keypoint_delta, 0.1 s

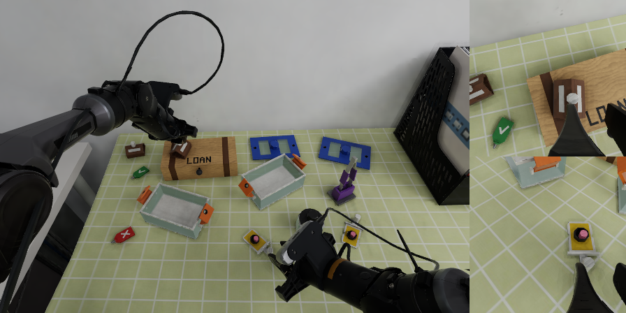R 74 520 214, -53 64 56, 72 -1 70, 30. L -156 439 470, 13 86 49, 97 0 -25, 30. Camera 567, -2 74 67, 100 3 0

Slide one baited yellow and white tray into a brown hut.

R500500500503500503497500497 L492499505496500499505500497
